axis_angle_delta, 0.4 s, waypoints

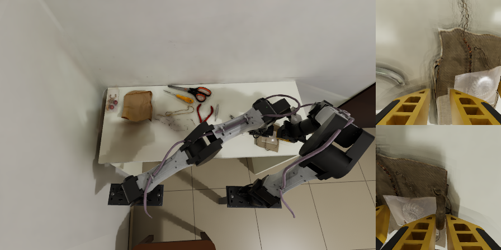R 252 -374 17, 5 26 -96, -25 -93 -26, 9. L 272 -282 16, 7 -27 -96, -23 -94 25, 22. Camera -40 38 839, 38 0 -92, 2 -100 1

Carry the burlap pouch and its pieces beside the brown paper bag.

right position: 0.1 -0.1 0.0; rotation: -0.61 -0.79 -0.01 0.1; gripper: 0.4
left position: 0.1 -0.2 0.2; rotation: -0.87 -0.48 0.12 0.5
